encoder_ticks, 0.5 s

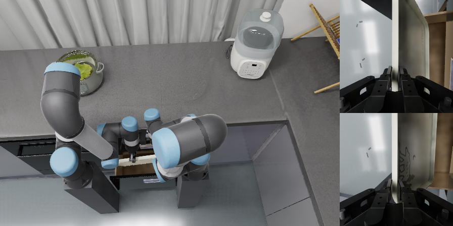R joints -162 -100 158 -126 -89 -68, 86 -126 634, -36 -9 -93, 93 -10 -35, 10. L joints -266 -74 152 -163 -106 190, 87 23 596, -27 6 -96, 96 -8 -28, 11. Camera -409 -144 1917, 51 -4 -86, -7 -100 0
201,906,3849,610,1037,1275,10,-978,1204,3775,192,846,4205,11

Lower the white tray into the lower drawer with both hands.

212,1267,3891,209,1058,1299,0,-983,1465,3776,-61,840,4224,1
